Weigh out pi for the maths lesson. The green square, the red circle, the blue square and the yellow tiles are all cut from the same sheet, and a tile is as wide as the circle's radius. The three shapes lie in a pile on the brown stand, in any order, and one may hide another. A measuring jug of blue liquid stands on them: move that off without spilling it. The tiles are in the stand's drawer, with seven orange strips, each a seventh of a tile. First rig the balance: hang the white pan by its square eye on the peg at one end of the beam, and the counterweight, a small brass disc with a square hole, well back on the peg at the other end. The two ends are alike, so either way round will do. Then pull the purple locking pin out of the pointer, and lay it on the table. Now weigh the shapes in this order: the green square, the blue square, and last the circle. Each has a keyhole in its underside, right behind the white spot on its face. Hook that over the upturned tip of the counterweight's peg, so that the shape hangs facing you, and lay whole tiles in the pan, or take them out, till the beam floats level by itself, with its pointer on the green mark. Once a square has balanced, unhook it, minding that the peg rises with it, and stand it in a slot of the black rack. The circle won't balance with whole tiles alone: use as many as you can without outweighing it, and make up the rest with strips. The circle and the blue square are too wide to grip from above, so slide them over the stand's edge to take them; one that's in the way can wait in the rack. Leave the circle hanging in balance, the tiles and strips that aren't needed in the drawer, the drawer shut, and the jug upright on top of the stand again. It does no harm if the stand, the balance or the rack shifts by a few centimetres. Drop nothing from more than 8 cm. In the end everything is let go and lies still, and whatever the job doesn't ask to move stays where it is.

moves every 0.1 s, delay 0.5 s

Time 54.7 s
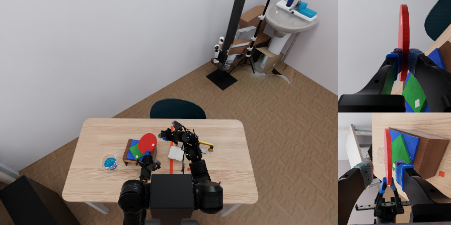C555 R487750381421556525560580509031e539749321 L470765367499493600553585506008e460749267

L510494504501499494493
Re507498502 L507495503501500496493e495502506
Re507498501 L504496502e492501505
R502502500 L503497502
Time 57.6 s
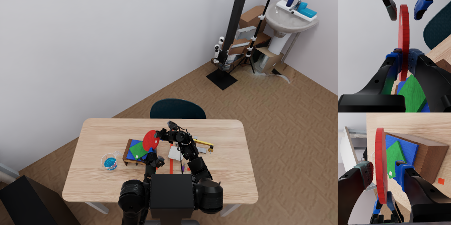C555 R481757384424559527563578508031e540747323 L474761369497491600562578509008e459750270

R499499501500500500492
R500500501500500500492
R500500501500500500492
hold
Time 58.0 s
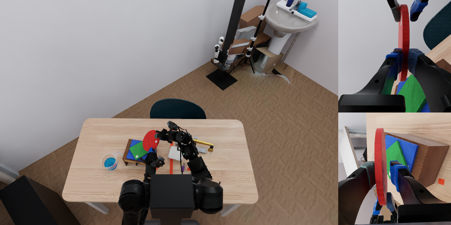C555 R480756384423558527562578509008e539747324 L475762369498492600562578508008e459750270

hold
hold
hold
L500499500500500500517
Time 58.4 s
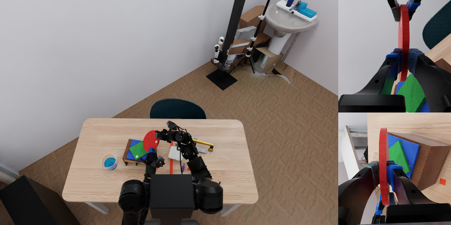C555 R480756384423558527562578508008e539747324 L474762369497492600562578508008e459750270

L501499500500500500517
L500499500500500500513
R499498499 L499503499
R499498499 L499503499
L500502499
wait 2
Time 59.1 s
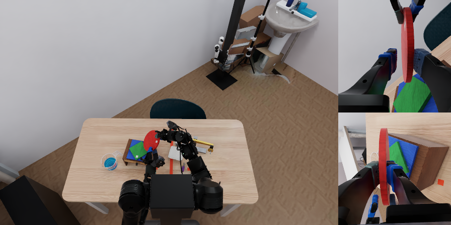C555 R480757385424559527563577509008e539747324 L475761369498491600562578509024e459750270

hold
L501501487
L502501475
L504504466
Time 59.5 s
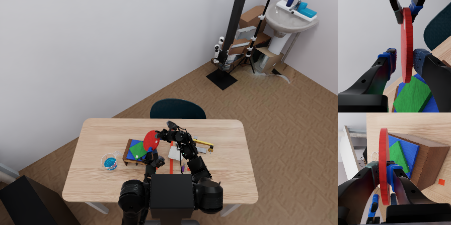C555 R480756384424559527562578509008e539747324 L474761369497490599562578509024e459749268

L503504465
L496504481494507505540
L489503497490513509540
Re507498502 L482498507490514511540
Re507498502 L482496509491513511539
R511506495502493494493 L483496509491514511527
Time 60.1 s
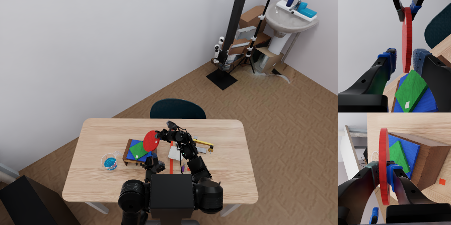C555 R480756384423558527562578509008e539747324 L475761359496490599562578510024e457746263

R519510490502488489493 L483496510491514511511
R524513488502486487493 L483494512492514512500e470489516
R525511488503485487493 L484495512493514512500
R526512488503485487493 L484496513493514511500
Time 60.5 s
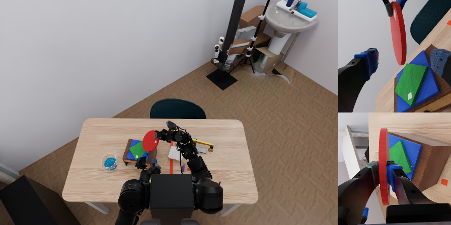C555 R479756384423558526562578509008e541746324 L471762359515507599553584486085e447742262

R525512489503485487493 L485499513492514510500
R525512488503485487493 L485500514492515510500
R525511488503485487493 L487500514492516510500
R525512488502485488492 L486501515493515509500
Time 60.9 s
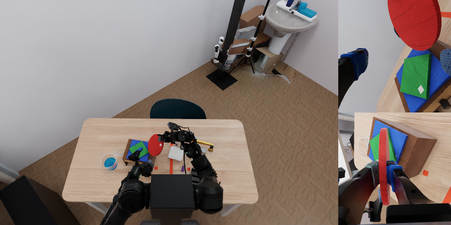C555 R487760379429569514570567524008e546744326 L465763362532525591537586464095e434738267

R524512488502485488492 L488501516493515509500
R524512487502485487493e520487502 L488503516492515509500
R524512487502485487493e521485502 L488501518493515509500
R526511488503485487493 L488502519494515509500e493486539
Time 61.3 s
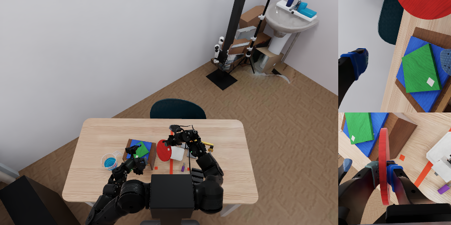C555 R498766374442582501573551545008e554741327 L459765366548544576514581443095e424733278

R526511488502485488493 L489501520494515508500e496487540
R524512486502485488493 L488501519493515509500
R524512486502485488493e517486500 L489499521494514508500
R523512485501485488493e518484500 L496499518494513509500
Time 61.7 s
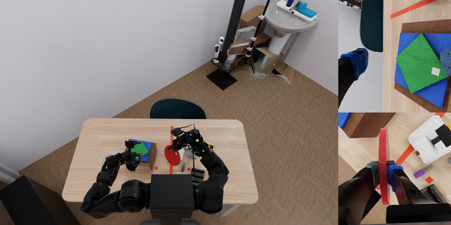C555 R507771369459591494569536563008e559738327 L456769369558560555492572431095e419729291

R526511487502485487493 L500500514494513510500
R526511487502485487493 L503499510494513511500
R525512485501485488493 L501500508493511513500
R524513484500485488493e512490497 L503500508493512513500
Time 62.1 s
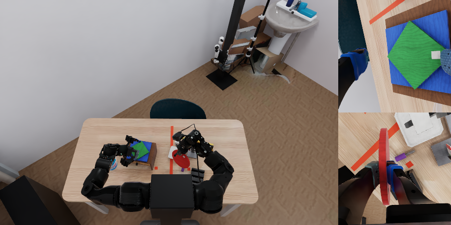C555 R515775365475596490560523577008e564735327 L452773373561571535471561426095e419726304

R522512484500486489493e511491496 L504500507494511512500e511485527
R515507490500491493493 L504498506497507508500e507487519
R512506492500494495492 L502497506498506507500
R512507491500493494493 L500500504497505507500
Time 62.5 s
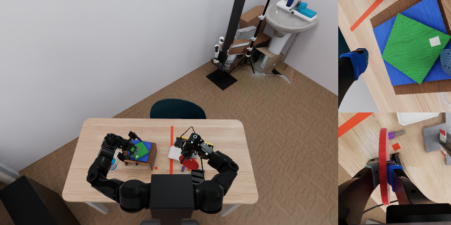C555 R526779360497600492542509590008e569731327 L451775375551585513447542426095e422723317

R511507489499493495493 L502501502496506506500
R509507490499494496493 L502500502497505505500
R508506491498496497493 L502500503498503504500
R504505491497498499493 L503502502496507507500
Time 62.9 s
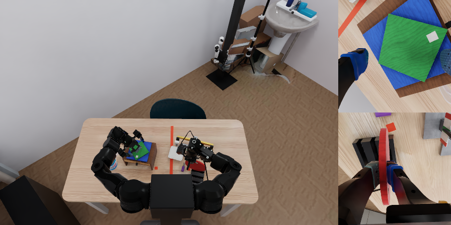C555 R531782358508600495531502595008e571730326 L451776376542591503436532430095e425719323

R502504493 L502505501493511512500
R501504494 L504504503492512514500
R501503494 L506503504492512513500
R500503494 L505501504496508508500
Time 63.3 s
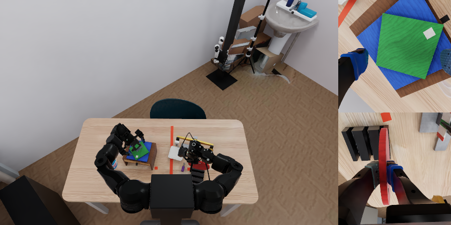C555 R535783356515599498523498597008e572729325 L451777376534594494429521433095e430718329

R500503494 L505499503499503503500
R500502496 L502499502
R500502497
hold
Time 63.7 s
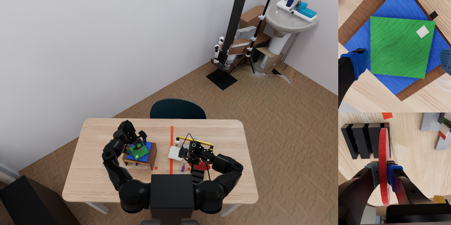C555 R535783356516599498522498597008e573729325 L452780375516596479418501443095e436716335

hold
hold
hold
hold
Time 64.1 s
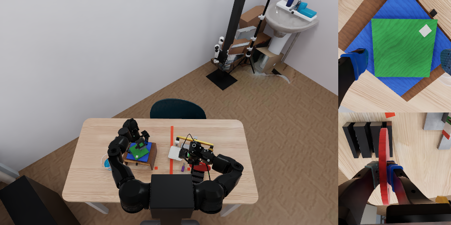C555 R535784355516599496522500597008e573729324 L452780376514597478418499443095e439716337

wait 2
R497504500 L500503500
R494509500 L500507499
R495514500499500500493 L500509498500499499500
R497515500 L501510498
R499510500 L501508498
R499509499 L502507498
R498508500e495509496 L502506498
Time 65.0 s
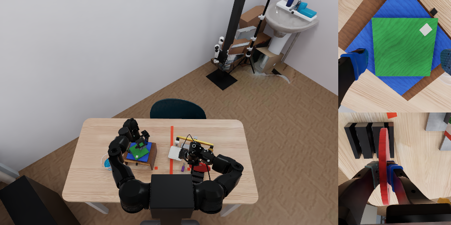C555 R535785354516599496522500598008e572730324 L452780377514597479417500444095e439716337

R499509500e495510496 L501506498
R497509499 L501506498
R498506499 L501505499
R498502500 L502506499
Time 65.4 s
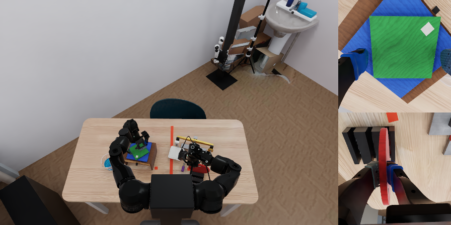C555 R534790354515599495523501597008e571732324 L452782376514597479417500444095e440717337

L501508499
L502507498
L501505497
L502503498
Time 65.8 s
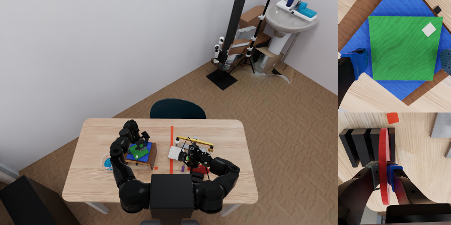C555 R535793354516599495522501597008e570734323 L452784376514597479417500444095e441718337

L501502498
L501502499
L501502499
L501502499
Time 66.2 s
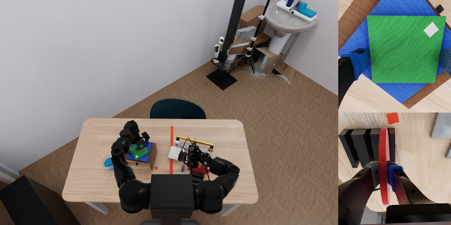C555 R535793354516599495522501597008e570734323 L452785376514597479417500444095e442719338

hold
hold
hold
hold
R500500500500500500522 L500500500500500500481
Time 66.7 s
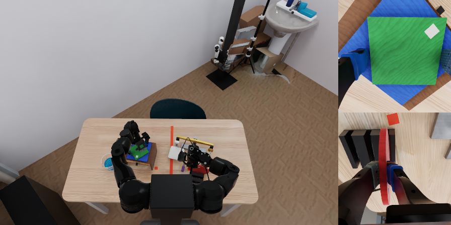C555 R534793354516599495522501598008e569734323 L452786376515597479418500443095e442719338

R500500500500500500522 L500500500500500500481
R500500500500500500517 L500500500500500500489
L500500500500500500489
L500500500500500500489
hold
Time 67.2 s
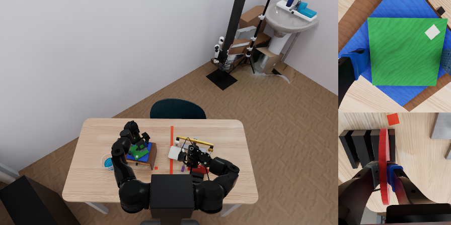C555 R534793354516599495522501598019e569734323 L453786376515597479418500443089e442719338

hold
hold
hold
hold
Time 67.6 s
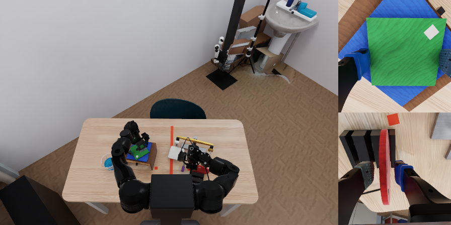C555 R534793354516599494522502597029e569734323 L453786376515597479418500443089e442719338

hold
R498492501
R496485502
R496488503
R497488505
R497487504
R496486505
R497490504
R498492503
R498492503
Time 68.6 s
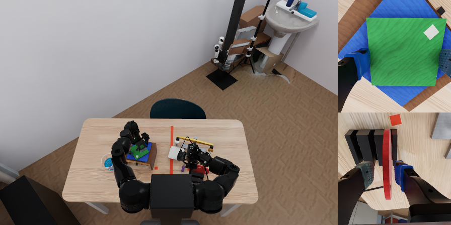C555 R533789353516598493522503598029e569733324 L453786376515597479418500443089e442719338

R498490504
R497490504
R497490504
R498493503e501492505
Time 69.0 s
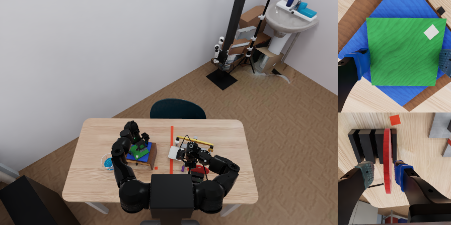C555 R532786354516599493522503598029e569733325 L453786376515597479418500443089e442719338

R499495503e502493504
R501497503
R501498502
hold
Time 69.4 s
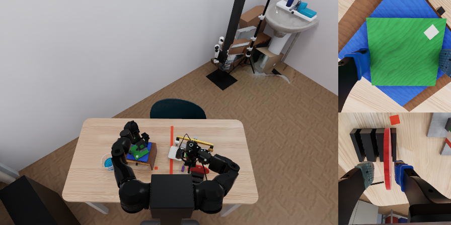C555 R531783355515599494522503597029e569732326 L453786376515597479418500443089e442719338

hold
R495492504503505505500 L500491499
R490486507504510510500 L500482500
R488483510505512513500 L498477501
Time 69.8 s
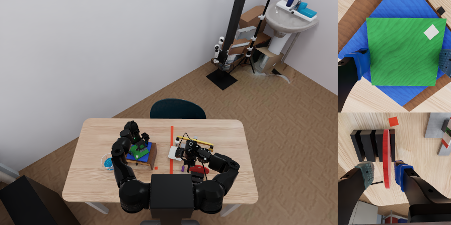C555 R530782355515599494522502598029e569731327 L453786376515597479418500443089e442719337

R489482511505513513500 L495474503
R489482509505513513500 L500481503502496493490
R488483509505513513500 L505488503503492486490
R488484509505512513500e508492498 L506492502503490483490
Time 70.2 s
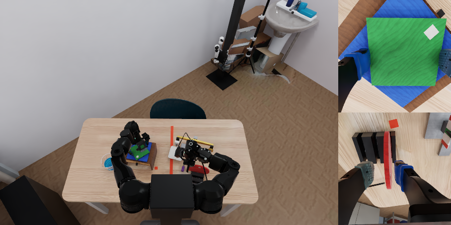C555 R528780356509600495528502596029e570730326 L454784375516596477417500444089e441718337

R489484508504512513500e508491498 L506495500502490482490
R491483509504512511500 L507496499502490482490
R490482510505512512500 L507496499502491482490
R488482510505512513500 L507496499502491482490
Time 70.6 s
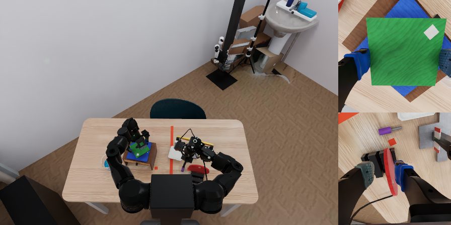C555 R522773360489599503544502590029e572729325 L456776377526595482421510440089e436716335

R489483508505513513500 L507496499502490482490
R488485506504512513500 L507496498501491482490
R488485506503512513500 L507497498501491482490
R488485507503512513500 L507497499501490483490
